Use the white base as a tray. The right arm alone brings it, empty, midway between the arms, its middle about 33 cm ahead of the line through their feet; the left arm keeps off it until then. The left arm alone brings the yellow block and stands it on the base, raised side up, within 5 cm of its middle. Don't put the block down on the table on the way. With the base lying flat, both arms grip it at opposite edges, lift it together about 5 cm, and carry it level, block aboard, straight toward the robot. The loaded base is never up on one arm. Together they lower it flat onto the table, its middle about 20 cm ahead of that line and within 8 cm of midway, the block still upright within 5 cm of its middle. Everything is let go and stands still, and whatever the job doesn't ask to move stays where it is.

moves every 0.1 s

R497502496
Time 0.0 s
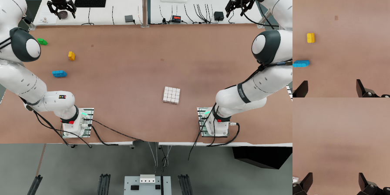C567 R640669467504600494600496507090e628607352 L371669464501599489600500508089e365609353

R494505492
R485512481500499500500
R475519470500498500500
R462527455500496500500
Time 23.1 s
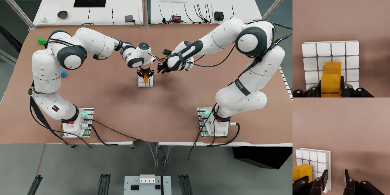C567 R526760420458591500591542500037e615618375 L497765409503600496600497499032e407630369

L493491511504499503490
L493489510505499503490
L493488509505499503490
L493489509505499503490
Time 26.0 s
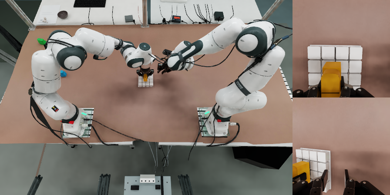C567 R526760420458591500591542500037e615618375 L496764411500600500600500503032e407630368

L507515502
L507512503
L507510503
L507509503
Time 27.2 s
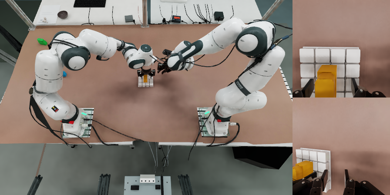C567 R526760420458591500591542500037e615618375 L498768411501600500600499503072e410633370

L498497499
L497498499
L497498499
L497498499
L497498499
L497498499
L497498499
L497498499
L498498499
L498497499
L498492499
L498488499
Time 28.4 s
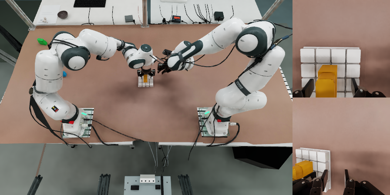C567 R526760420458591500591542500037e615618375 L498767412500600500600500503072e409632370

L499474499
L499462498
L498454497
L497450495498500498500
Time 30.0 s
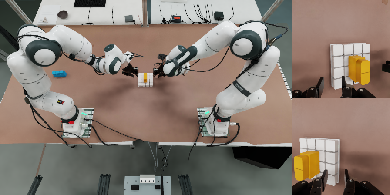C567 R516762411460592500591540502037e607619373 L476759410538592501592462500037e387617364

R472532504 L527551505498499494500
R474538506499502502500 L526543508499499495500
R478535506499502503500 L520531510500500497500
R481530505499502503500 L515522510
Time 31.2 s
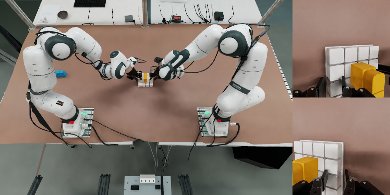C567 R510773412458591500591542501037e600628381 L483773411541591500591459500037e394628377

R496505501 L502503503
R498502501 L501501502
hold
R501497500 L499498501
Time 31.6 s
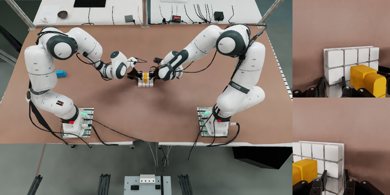C567 R508774412457590500590543500037e599629383 L484774412542591500591458501037e394630379

R502497499 L498497500
R502497499 L499498499
R502497499 L499498498
R502497499 L500498498
R502497499 L500498498
R502497499 L499498498
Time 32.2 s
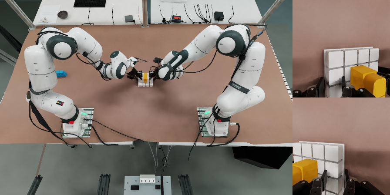C567 R508774413457590500590543500037e599629383 L484774412542591500591458501037e394630379

R502497499 L499498498
R502497498 L498498499
R502498498 L498499499
R503499497 L498499499
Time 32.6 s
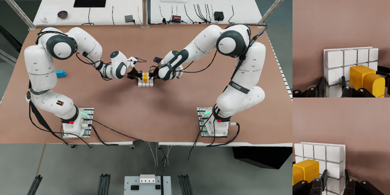C567 R508773413457590501590543501037e600629383 L484774412543591500590457501037e394630379

R503500496 L498499499
R503501497 L498499498
R501502497 L498501498
R499504499 L498503498
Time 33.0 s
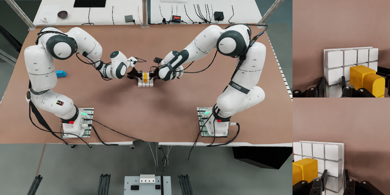C567 R509773412458591500591542501037e600629382 L484774412543591500591457501037e394630379

R498505499 L498505498
R498507500 L498507498
R498509501 L498509498
R499511502 L498510499
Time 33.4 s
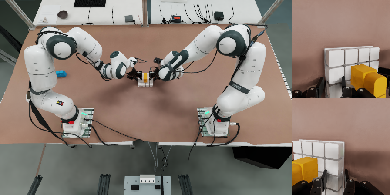C567 R509774411458591500591542501037e599629382 L483774411542591500591458501037e394630379

R499510502 L499510499
R498510503 L500509500
R498510503 L500509500
R498510503 L500509500
R498510503 L500509500
R498510503 L500509500
R498510503 L500509500
R498509503 L499509500
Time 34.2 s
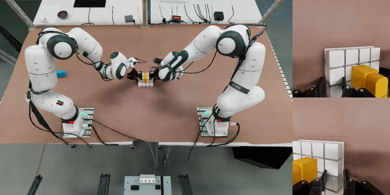C567 R509774412458591500591542501037e599629382 L484775411543591500591457501037e394630379

R499508502 L499507499
R500507502 L499507499
R500506502 L499507499
R500506502 L499507499
R500506502 L499507499
R500506502 L499507499
R500506502 L499507499
R500506502 L499507499
R500506502 L499507499
R500506502 L499507499
R500506502 L499507499
R500506502 L499507499
R498507502 L501507499
R495508502 L504508499
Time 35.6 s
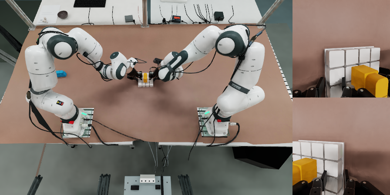C567 R508775412458591500591542501037e599630383 L484775411543590500590457501037e394630379

R495508502499500500463 L504508499500501500463
R495508502499500500463 L504508499500501500463
R500500500500500500463 L500500500500500500463
R500500500500500500467 L500500500500500500466
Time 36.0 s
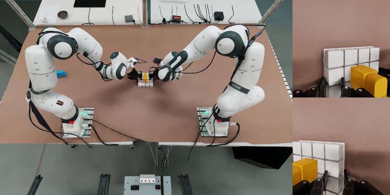C567 R508774412458591501591542501034e598629382 L484775411543590500590457501034e394630379

R500500500500500500467 L500500500500500500466
R500500500500500500467 L500500500500500500466
R500497500 L500497500
R500494500499500500490 L500494500
R500485500 L500485500
R500475500 L500476500
R500465500 L500465500
R500455500 L500455499
R500453495499499501490 L499453494500500499490
R499454488 L499454488
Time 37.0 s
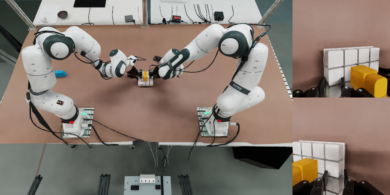C567 R508769412458591499591542500034e600626379 L484769412543590500590457501034e392627377

R499463476500500502490 L499463476
R499472467 L499471467
R499479458 L500478458
R499482454 L500481454
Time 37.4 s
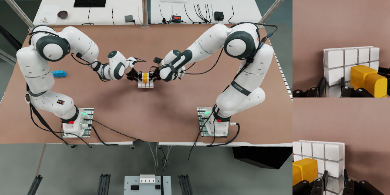C567 R508765403457590498590543499034e602622375 L484766403544590498590456501034e390623372

R499482452502500502490 L500481452
R499482452503500502490 L500481451
R499481456503500502490 L500481456
R499481461504500501490 L500481461
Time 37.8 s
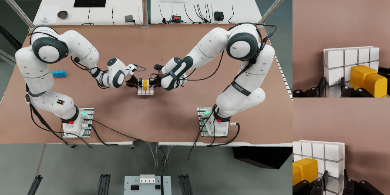C567 R508765387457590497590543499034e601620372 L484765387544590497590456501034e391621369

R499486471504500501490 L500485470503500499490
R499490478504500501490 L499489477503500499490
R499500487504500501490 L500499487503500499490
R500509494504500501490 L501508493
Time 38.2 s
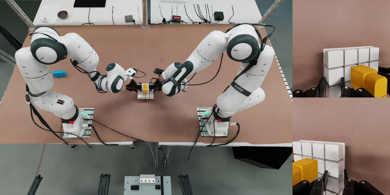C567 R508765380457590498590543499034e599620371 L484766380544590498590456500034e392621369

R501516498503499501490 L502515497
R501521500 L502520499
R502520502 L503519501
R502517504 L503516504
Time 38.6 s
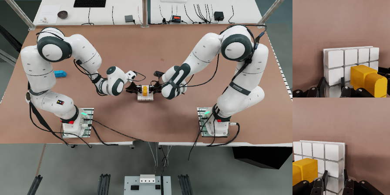C567 R508770378456590498590544499034e596624374 L483771378544590499590456501034e394626373

R502513506 L503512505
R502510506 L503509506
R502508506 L503507506
R502507506 L502507505
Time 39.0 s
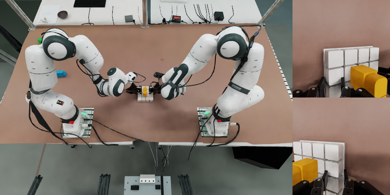C567 R508774379456590498590544499034e594627377 L484775378544590499590456501034e396629377

R502507505 L502506505
R502508504 L502508504
R502508504 L502507504
R502508504 L502507504
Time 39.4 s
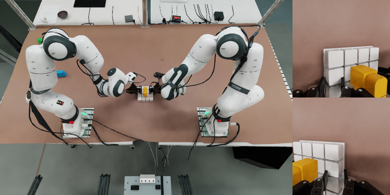C567 R508774379456590499590544500034e593628377 L484775378544590499590456501034e397629377

R502507504 L502507504
R502507504 L502507504
R502507504 L502507504
R502507504 L502507504
R502507504 L502507504
R502507504 L502507504
R502507504 L502507504
R502507504 L502507504
R502507504 L502507504
R502507504 L502507504
R502507504 L502507504
R501499502501499498490 L501499502501500502490
R501491500501499496490 L499491500501500504490
R502489500501499495490 L498489500501500505490
R502487500500499494490 L498487500500500506490
R503486500500500493514 L497486500500499507514
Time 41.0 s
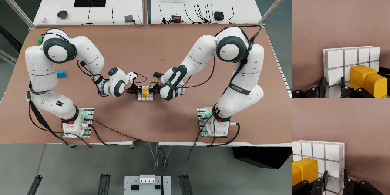C567 R508774379459591499591541501033e592626373 L483775379541591499591459500033e398627372

R504485500500500493506 L496485500500499507506
R505482500500500494507 L495482500501499506506
R507480500500500496505 L495478500501498504500
R508471500 L495467501
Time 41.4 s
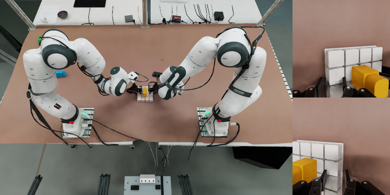C567 R508772379464593500593536502039e590621365 L482774378536593499593464499039e401623364

R511464500 L492460501
R518455504 L485449506
R525447508 L478441510
R530444518 L473438521
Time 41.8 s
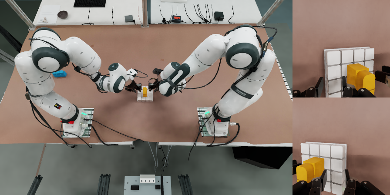C567 R510763381463593499593537499039e597616360 L481766380536593498593464500039e396617357

R534445527 L469438529
R534453532502498499500 L470445533
R530461532502498499500 L473453533
R524469525502498499500 L478462527
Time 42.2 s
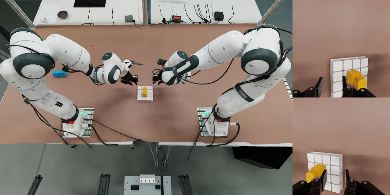C567 R516752391463593499593537498039e606609350 L474754389536593499593464501039e387610348

R519476518 L482469522
R513481511501497500540 L487475515501501500540
R510485507501497500540 L491479511501501500540
R507488504501497500540 L494481506501501500540
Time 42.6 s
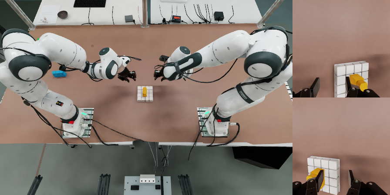C567 R520748397464593500593536498060e608608346 L470750395536593499593464501059e384609344

R505489501500497500536 L497482503501500500537
R504490499500497501523 L499483502501500500523
R503490499500497501510 L499483502501500500510
R503489500 L499483502
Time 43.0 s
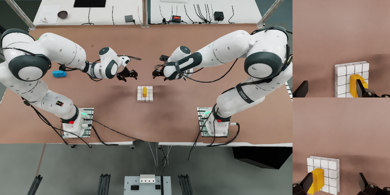C567 R521748397464593500593536499089e609607345 L470750395536593498593464501089e384609344

R503489500 L499483502
R502490500 L499483502
R501492500 L500486502
R500496499 L500491502
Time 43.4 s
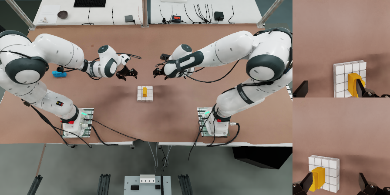C567 R521745397464593499593536500089e609607343 L470746396537593499593463500089e382608341

R499500498 L499497500
R500502498 L498502499
R501504498 L498505499
R501504499 L498505499
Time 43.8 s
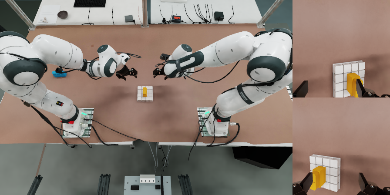C567 R521745397463593499593537501089e610607342 L470745396537593499593463501089e382607339

R501503500 L499504499
R500503500 L500503500
R499502501 L501502501
L502502501
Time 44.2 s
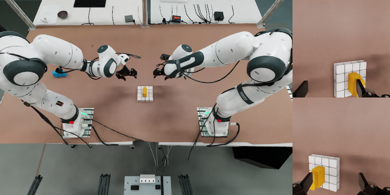C567 R522745396464593499593536501089e610607342 L469745396536593499593464500089e382607339

R499501501 L502501501
R499501501 L502501501
R499501501 L502501501
R499501501 L502502501
R499501501 L502502501
L502502500
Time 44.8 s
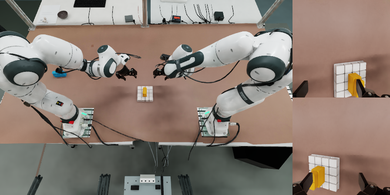C567 R522745396464593499593536501089e610607342 L469745396536593500593464500089e382607339

L502502500
L502502500
R499500502 L502501500
hold
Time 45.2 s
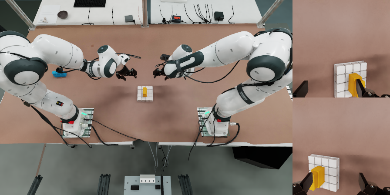C567 R522745396464593499593536500089e609607342 L469746396536593500593464501089e382608340

L502499500
L502499500
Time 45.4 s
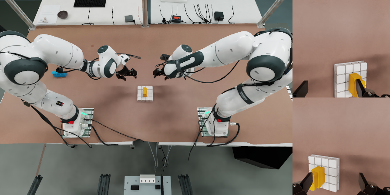C567 R522745397464593499593536500089e609607342 L469746396536593500593464501089e382608340

done
